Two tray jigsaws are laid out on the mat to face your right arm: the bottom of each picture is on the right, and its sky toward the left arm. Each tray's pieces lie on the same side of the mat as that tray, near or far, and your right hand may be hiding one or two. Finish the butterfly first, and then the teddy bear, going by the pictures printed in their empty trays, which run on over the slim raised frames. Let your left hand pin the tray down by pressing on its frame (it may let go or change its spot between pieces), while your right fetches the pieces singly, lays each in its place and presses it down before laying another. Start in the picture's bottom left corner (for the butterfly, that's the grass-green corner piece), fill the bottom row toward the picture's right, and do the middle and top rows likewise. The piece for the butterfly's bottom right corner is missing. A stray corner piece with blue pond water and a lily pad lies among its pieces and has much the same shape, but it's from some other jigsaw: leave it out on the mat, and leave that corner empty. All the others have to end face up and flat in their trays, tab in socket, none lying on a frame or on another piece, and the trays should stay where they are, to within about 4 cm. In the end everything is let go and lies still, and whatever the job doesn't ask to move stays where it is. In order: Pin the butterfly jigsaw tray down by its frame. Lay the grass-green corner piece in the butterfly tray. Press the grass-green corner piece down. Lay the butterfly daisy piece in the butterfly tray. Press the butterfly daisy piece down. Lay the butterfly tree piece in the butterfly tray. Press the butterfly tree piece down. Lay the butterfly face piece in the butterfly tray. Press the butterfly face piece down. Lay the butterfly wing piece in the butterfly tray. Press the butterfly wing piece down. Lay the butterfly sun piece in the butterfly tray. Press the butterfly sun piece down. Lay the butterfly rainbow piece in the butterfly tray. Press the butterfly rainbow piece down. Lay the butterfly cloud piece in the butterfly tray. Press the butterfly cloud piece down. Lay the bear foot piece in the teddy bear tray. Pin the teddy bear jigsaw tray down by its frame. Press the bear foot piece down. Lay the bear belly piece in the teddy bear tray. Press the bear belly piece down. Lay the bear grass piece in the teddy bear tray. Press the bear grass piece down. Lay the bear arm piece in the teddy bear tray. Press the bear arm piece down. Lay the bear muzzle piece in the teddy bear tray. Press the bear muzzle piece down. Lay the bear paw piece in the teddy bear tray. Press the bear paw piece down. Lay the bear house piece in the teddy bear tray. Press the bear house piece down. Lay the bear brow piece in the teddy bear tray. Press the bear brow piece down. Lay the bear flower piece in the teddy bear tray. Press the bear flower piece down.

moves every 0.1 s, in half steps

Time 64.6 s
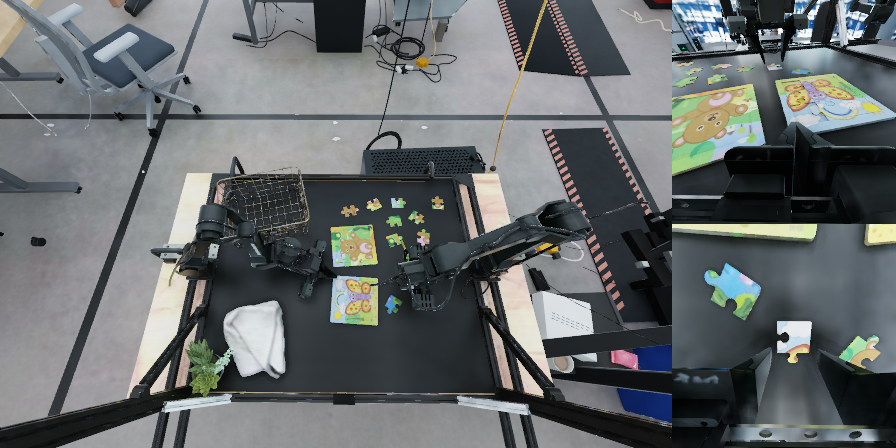C566 R559727298491600500506501600051 L498727304590536476474501403000

R496496500
R496498500
R496498500
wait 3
R498506500
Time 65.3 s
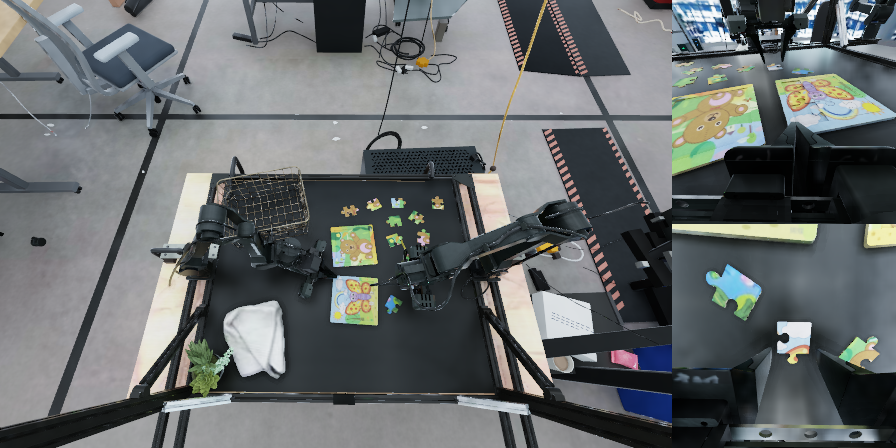C566 R559727298490600500505501600051 L498727304590536476474501403000

R496512500
R498516500
R500516500
R502510500500502500484
